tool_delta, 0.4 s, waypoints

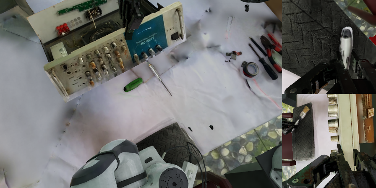R -41 714 422, -15 81 -57, -39 48 78, 19. L 13 938 20, -16 99 5, -31 0 -95, 20. Camera 974, 0 95 31, 100 0 0

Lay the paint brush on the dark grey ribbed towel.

R506492493499501499481 L500500499500500500484
